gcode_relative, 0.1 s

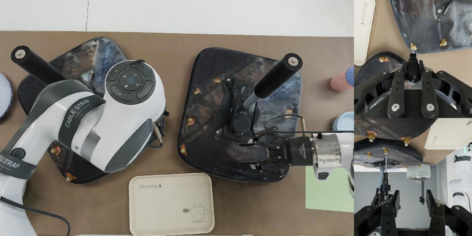R 449 -181 238, -7 91 -42, -100 -7 1, 45. L 546 77 226, -1 0 -100, 91 42 -1, 26. Camera 450 15 874, 15 -1 -99, 1 -100 1

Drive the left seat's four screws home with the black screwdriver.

T1 G91 G1 X0.0 Y0.0 Z0.0 A0.0 B0.0 C0.0 S45.2
T2 G91 G1 X-0.1 Y-0.4 Z-0.3 A0.0 B0.0 C0.0 S0.0
